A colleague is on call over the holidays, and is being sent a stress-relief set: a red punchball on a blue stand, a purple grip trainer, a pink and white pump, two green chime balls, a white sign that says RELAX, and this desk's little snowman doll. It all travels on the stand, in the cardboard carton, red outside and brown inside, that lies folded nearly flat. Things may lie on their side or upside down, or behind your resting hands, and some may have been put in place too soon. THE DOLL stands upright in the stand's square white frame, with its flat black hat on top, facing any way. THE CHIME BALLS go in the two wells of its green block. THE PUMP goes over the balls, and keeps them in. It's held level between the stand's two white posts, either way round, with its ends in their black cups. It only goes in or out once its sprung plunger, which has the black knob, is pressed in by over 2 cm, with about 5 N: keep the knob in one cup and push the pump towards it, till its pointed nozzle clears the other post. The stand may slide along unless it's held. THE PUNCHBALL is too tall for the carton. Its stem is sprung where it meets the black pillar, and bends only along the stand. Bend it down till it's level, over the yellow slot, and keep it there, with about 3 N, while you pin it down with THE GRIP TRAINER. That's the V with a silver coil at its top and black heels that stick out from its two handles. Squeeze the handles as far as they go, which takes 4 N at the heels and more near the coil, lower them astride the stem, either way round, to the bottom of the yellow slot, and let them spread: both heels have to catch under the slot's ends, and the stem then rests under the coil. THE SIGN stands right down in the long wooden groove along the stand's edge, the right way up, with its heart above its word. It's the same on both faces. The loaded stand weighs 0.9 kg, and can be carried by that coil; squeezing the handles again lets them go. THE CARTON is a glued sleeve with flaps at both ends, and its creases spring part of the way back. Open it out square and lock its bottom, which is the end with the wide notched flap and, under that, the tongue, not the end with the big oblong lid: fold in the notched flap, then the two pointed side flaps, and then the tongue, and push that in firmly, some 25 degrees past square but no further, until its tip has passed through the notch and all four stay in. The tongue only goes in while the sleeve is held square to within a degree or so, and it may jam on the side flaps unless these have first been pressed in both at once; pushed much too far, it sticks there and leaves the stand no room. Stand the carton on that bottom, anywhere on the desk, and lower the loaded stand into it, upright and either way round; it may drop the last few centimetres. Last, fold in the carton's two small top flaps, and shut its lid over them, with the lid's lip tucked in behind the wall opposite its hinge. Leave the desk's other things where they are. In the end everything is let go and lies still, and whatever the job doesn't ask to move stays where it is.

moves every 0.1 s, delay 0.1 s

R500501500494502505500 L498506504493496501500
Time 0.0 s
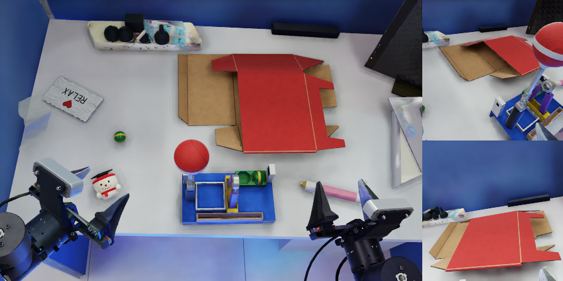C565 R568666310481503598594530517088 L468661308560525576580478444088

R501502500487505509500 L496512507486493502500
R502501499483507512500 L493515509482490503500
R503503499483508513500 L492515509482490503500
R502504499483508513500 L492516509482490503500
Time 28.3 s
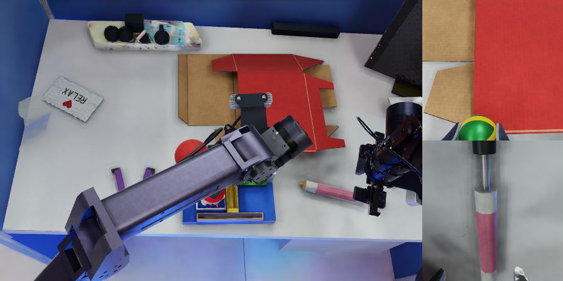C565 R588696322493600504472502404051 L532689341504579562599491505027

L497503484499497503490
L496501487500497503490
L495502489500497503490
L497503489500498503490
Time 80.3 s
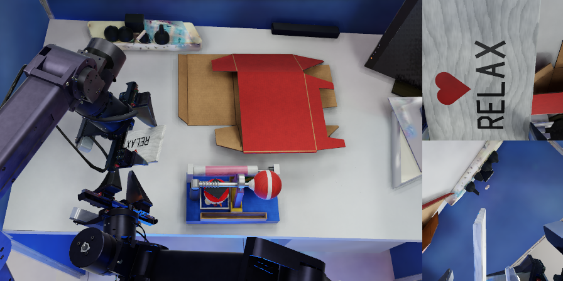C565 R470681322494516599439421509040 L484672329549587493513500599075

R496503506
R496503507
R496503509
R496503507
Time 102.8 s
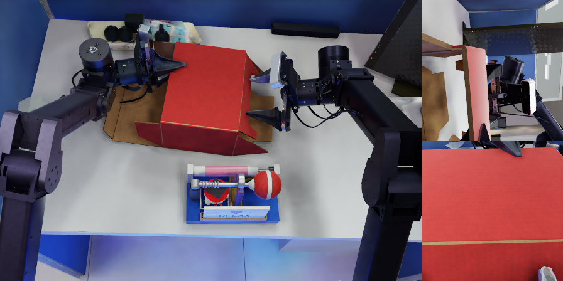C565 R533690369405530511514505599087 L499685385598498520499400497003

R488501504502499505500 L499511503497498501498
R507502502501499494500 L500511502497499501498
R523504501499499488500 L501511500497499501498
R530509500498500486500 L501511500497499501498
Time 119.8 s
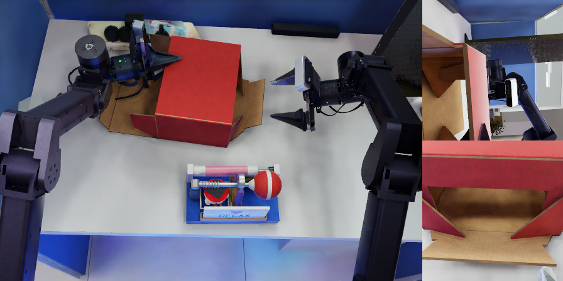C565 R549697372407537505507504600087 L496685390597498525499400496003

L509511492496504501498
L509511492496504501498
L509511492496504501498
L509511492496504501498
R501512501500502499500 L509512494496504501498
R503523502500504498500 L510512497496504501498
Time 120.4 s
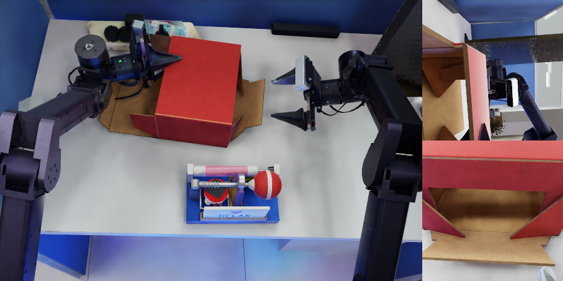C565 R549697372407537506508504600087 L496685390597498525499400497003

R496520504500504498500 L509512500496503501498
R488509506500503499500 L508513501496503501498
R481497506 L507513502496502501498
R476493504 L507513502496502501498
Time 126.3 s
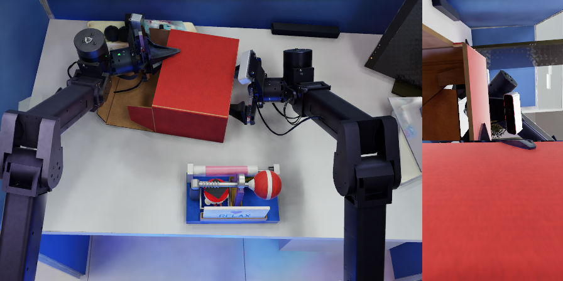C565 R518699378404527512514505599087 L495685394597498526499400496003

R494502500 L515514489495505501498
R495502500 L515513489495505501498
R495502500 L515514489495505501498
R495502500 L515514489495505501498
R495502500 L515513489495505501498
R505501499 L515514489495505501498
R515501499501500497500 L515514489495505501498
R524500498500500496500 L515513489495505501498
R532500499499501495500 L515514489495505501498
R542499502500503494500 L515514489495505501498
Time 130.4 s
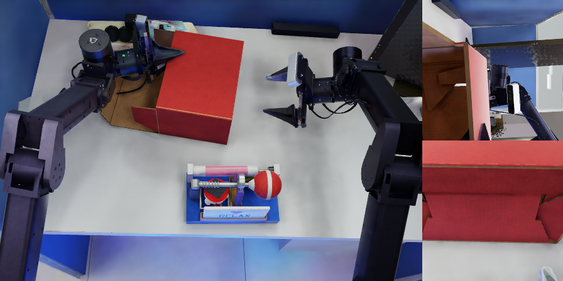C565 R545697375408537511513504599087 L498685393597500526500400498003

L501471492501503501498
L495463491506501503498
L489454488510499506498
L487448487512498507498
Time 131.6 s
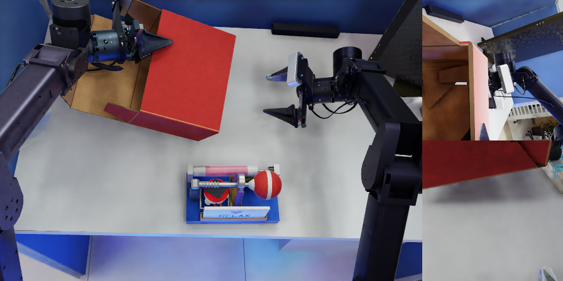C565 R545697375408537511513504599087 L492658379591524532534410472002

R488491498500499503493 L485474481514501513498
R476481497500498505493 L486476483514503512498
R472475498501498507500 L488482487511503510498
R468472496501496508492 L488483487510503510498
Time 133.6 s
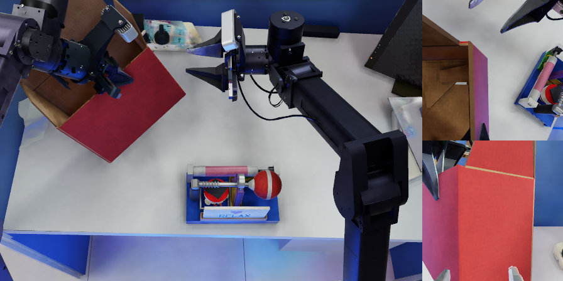C565 R498657368400506498498505600042 L473654354565572523556475421002

R472478499501499506500 L492499489505509507498
R483488501500500504500 L491502488506511508498
R494496503 L490506486506514510498
R498501504 L489511483505516510498
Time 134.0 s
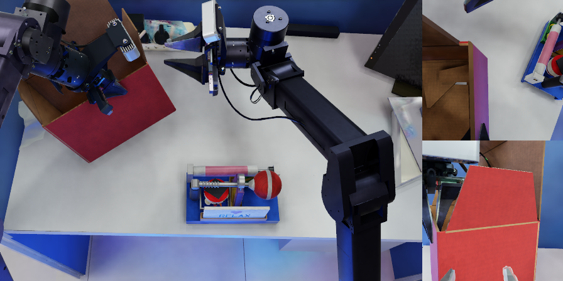C565 R489650366400500494494505600037 L470659349557581515543487410002

R500501505 L489514483505517510498
R499501504 L488516484505517510498
R499500503 L489515485505517509498
R499500502 L489517485505516509498
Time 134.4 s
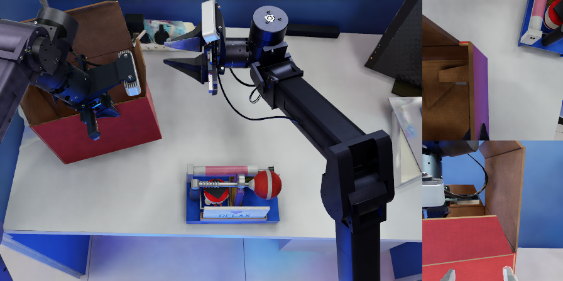C565 R489651367400500495495505600037 L466668343548588506523494403002

L490517487505515508498
L493507493505510504498
L497505500504504501498
L499505502503500499498
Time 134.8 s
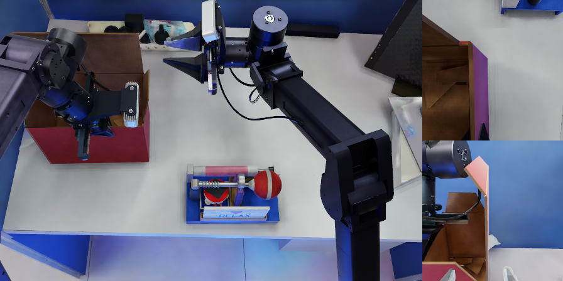C565 R489651367400499496496504600037 L463677337538592499504497400002

L500506502503499498498
L500503503503498498498
L500497504503498498498
L500493504503497498498
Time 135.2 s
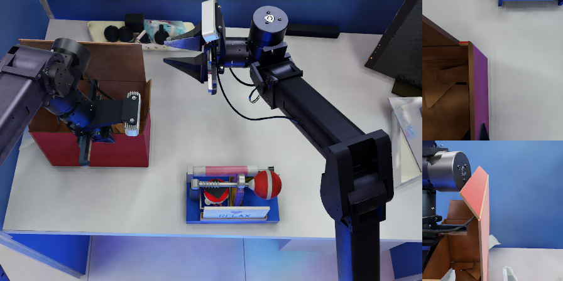C565 R489651367400499496496504600037 L463682337537593499502498400002

L500493503502497498498
L500495503502497498498
L500498502501497498498
L500499502501497498498
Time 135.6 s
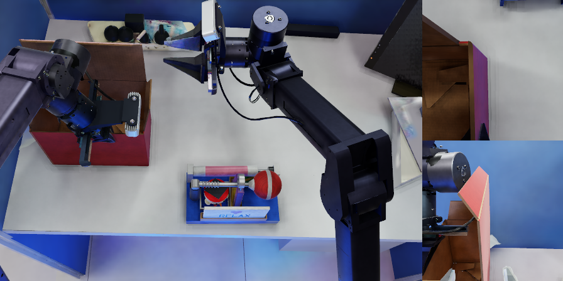C565 R489651367400499496496504600037 L463682337538593500502499400002

L500501502501496498498
L499503502500496498498
L500504503500497499498
L501504503
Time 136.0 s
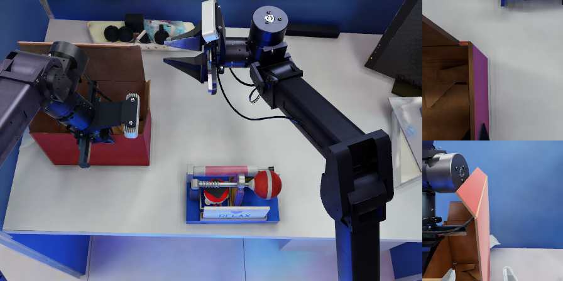C565 R489651367400499496496504600037 L462683337539592501502500400002

L501503503
L501503503
L501503503
L501503503
L501503503
L501503503
L501503503
L501503503
L501503503
L501503503
L501503503
L501503503
R486501498502500504492 L501502502
R471501496503500509492 L500501501500499500498
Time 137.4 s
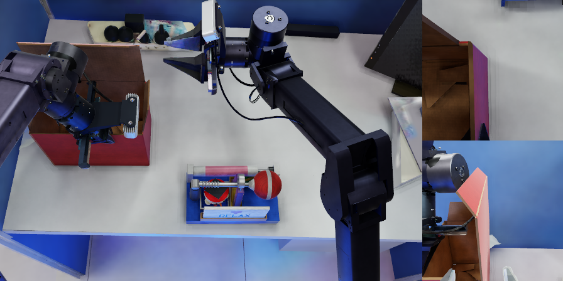C565 R489651368400498496496503600033 L462683337539592501502500400002

R462501493504501512495 L500500500
R473499493502500509500
R481494498501501505493
R482493502501501503493
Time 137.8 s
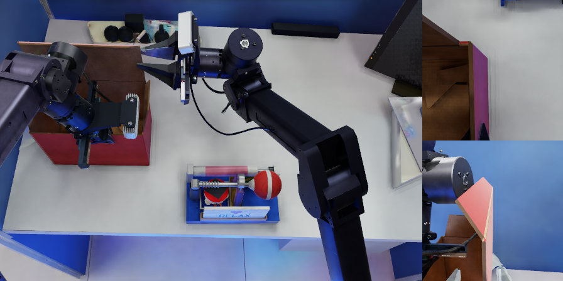C565 R476652365401488494494500600027 L462683337539592501501501400002

R487496503500502502474
R493501500499501500477
R498501500499500500491
hold
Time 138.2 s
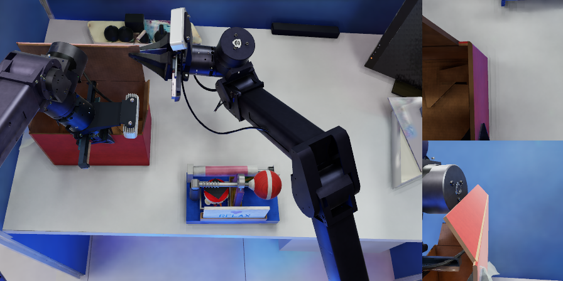C565 R473651366401486496496499600003 L462683337539592501502501400002

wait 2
R500500507492500500498
R500500513484500499498
R500501516479500499498
R500503517478500499498
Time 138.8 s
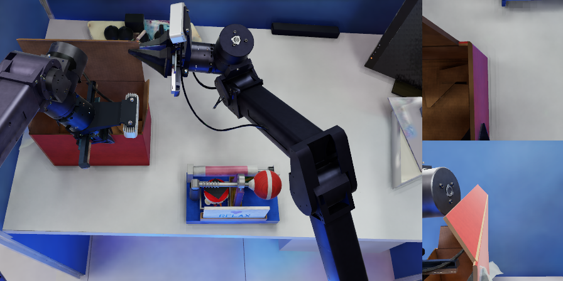C565 R473651368401486497496510599003 L462683337539592501503500400002

R500504517477500500498
R500505517477500500498
R500506516477500499498
R499507516476500499498
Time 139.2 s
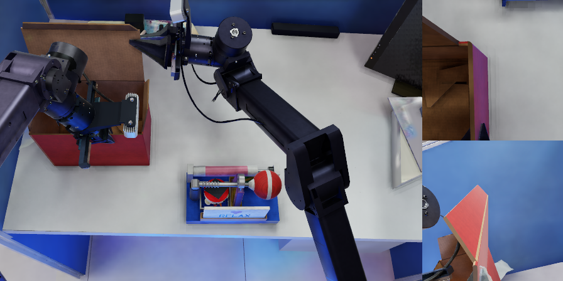C565 R472652374401486501496536593003 L462683337539592501503500400002

R499509515476500499498
R500510515476500499498
R500511515476500499498
R500512514476500499498
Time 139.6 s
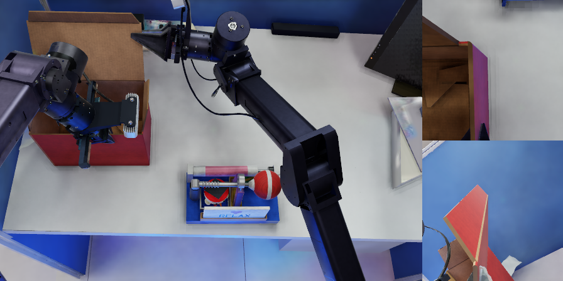C565 R472655380401488505496563577003 L462683337539592501503500400002

R500504504492500500498
R500497494507501500498
R500492488517501500498
R501491487521500500498
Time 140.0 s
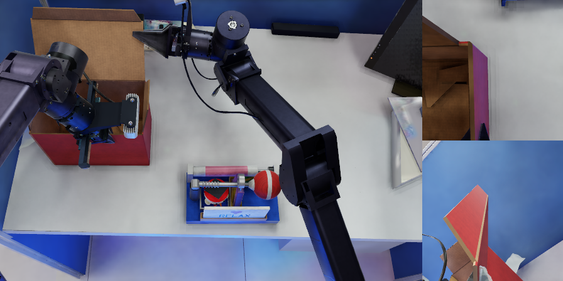C565 R473655380401488506497564577003 L462683337539592501502501400002

R501494492514500500498 L500500500499499500524
R500497496507500500498 L500500500499500500524
R500498498 L500498500500499499516
L499495501
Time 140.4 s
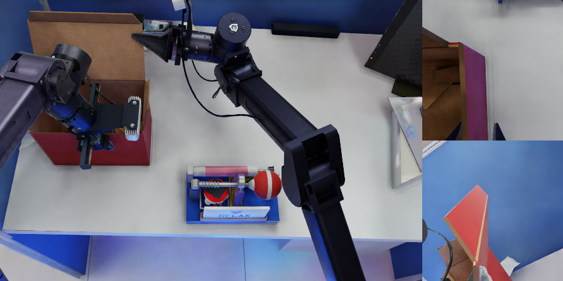C565 R473654379401487505497555583003 L463685337538593500501499400025

L499495501
L500496501
L501497501
L496484501500498499500
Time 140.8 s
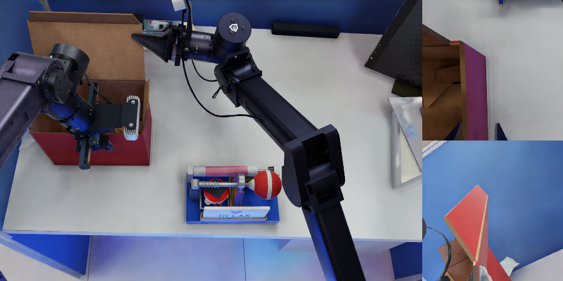C565 R473654378401487505497554584003 L462684337538592500501500400025

L490470501500496499500
L487465499499495500500
L491469499498489500508
L495472500498483500508
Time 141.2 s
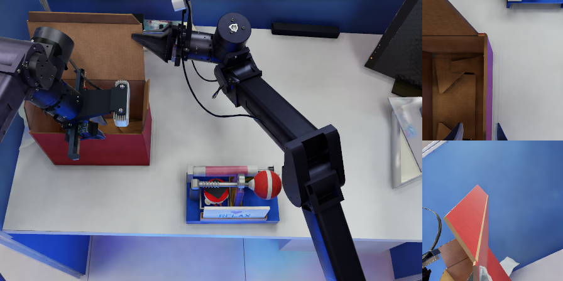C565 R473654378401487505497554584003 L459673338539592504507501400027

L497478502498479500510
L498481503498478501506
L499485504498477501509
L499487504499477501506
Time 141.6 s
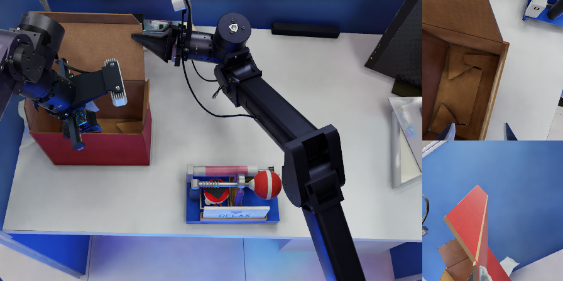C565 R473654378401487505497554584003 L458664339537592513535499406041

L498489506499477501509
L498489508500478500506
L498491507500477500509
L498491507500477501506
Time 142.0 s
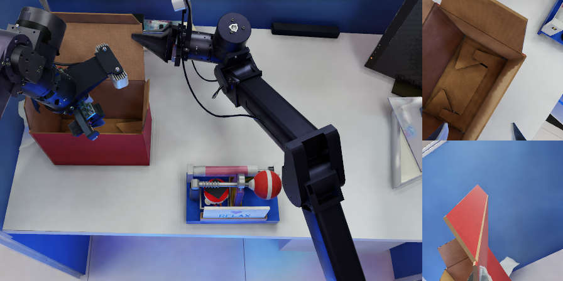C565 R473654378401487505497554584003 L458660340533592521557498418050

L499491508501477501509
L498492508501477501506
L498493508500477500509
L498493508501477500506
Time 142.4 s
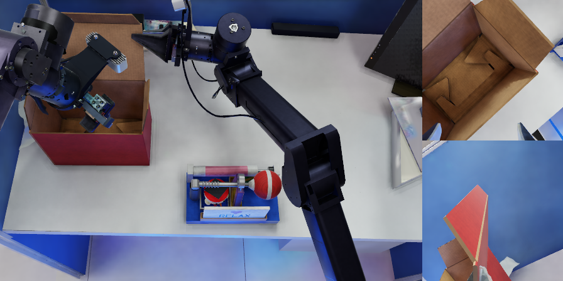C565 R473654378401487505497554584003 L458657342525593528577498437061

L498495508500477501509
L497497508500477501507
L497500507500477501509
L497502507499477501506
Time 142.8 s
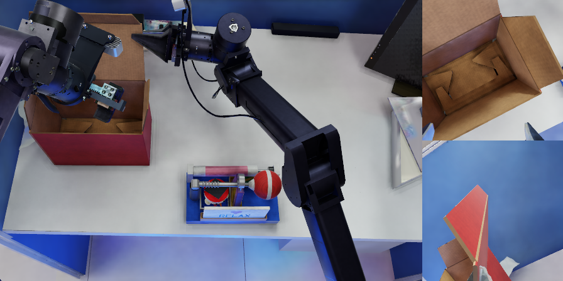C565 R473654378401487505497554584003 L458655344516592535593498463074

L497504508499477501508
L496506507500477502506
L498514507500477502509
L500521508500477501506
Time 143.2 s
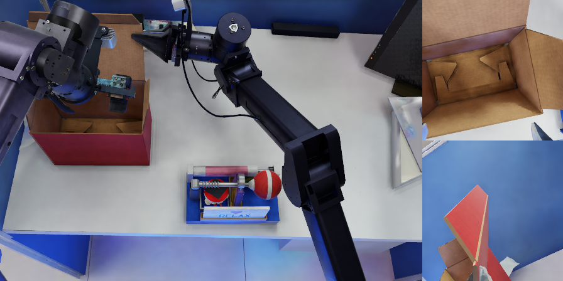C565 R473654378401487505497554584003 L459657345506593536599498490084

L509526509500485501500
L518526508501493502500
L526517506502497501500
L528507505502498501500
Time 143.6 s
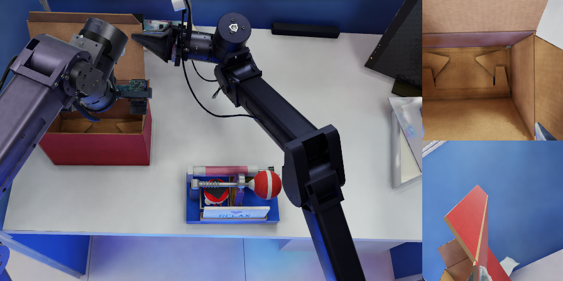C565 R473654378401487505497554584003 L464665346502594535600498501087

L516501505502498502500
L504500504502498502500
L484500503
L469500502
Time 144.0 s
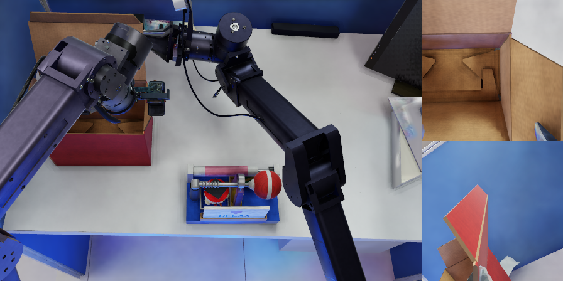C565 R473654378401487504497554584003 L469667347501593536600498502087

L459498502
L472497503
L474499503
L470500502
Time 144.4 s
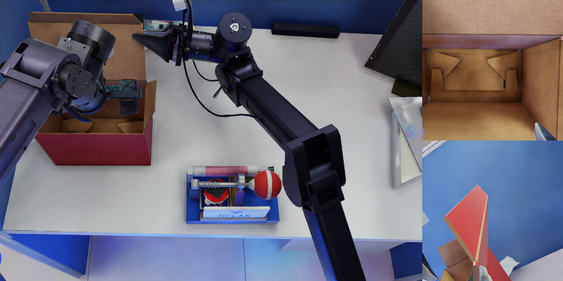C565 R473654378401487504497554584003 L457667346501593536600498504087

L461498502
L473498502
L477499502501502502500
L477500502
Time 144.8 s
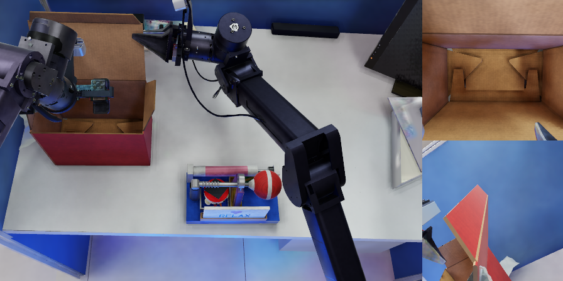C565 R473654378401487505497554584003 L445666346501593536600498503087

L474500502
L479500501
L484500501
L486500501
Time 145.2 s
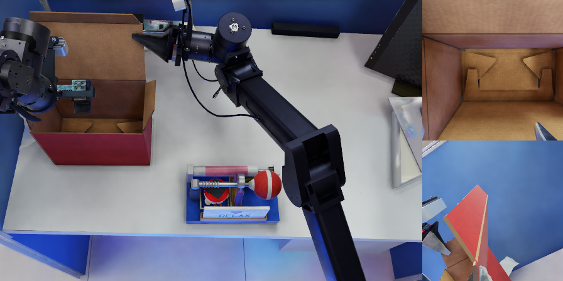C565 R473654378401487505497554584003 L438666346501593536600497503087

L486500502
L488500502
L489500502
L489500502
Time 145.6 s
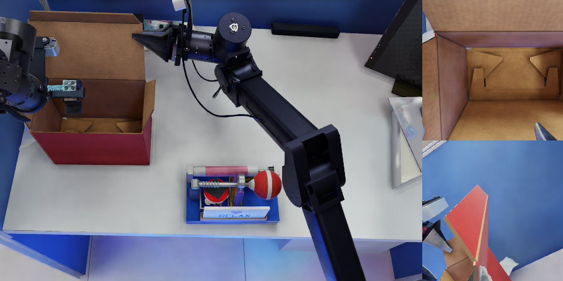C565 R473654379401487505497554584003 L434667346502593536600497503087

L488500502502500503500
L490500502502500503500
L493500502
L495500502
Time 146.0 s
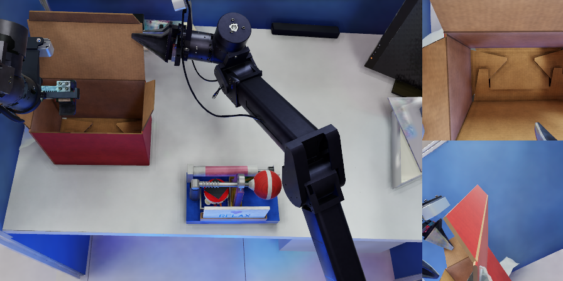C565 R473654378401487505497554584003 L432667346502593537600497502087

L495500502
L495499502
L495499502
L496500501
L497499501
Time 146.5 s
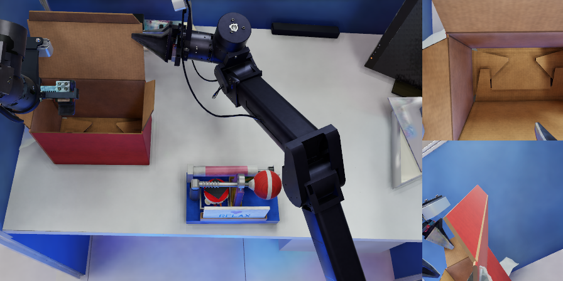C565 R473654378401487505497554584003 L431667346501593537600498502087

L497499501
L498500501
hold
hold
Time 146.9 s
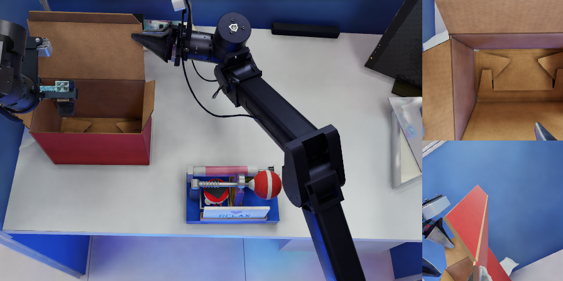C565 R473654378401487505497554584003 L431667346500593537600499502087

hold
hold
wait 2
R500501500500500500524 L508491491
R500501500500500500524 L516482483
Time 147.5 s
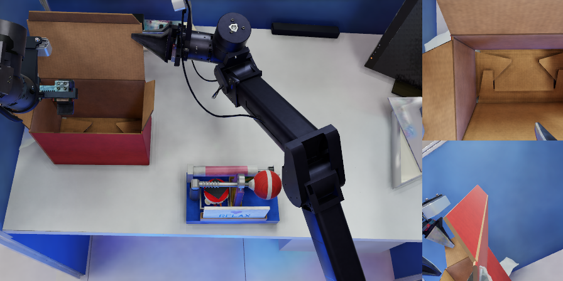C565 R473654378401487504497553585009 L430666346498593538600501503087

R500501501500500500516 L523477477
R511502501 L528481476
R521504500 L530488476498499498500
R525502500 L530491478498499497500
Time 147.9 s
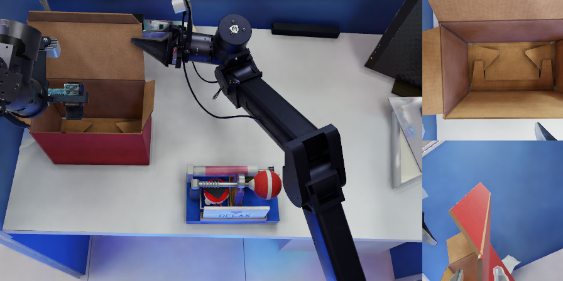C565 R475656377401488503496554584025 L440658339498592539600501502087

R532497502 L532498482499499498491
R536497501 L534505485500499498491
R536498500 L535509486500499498495
R537498501500500499507 L534509488500499498493
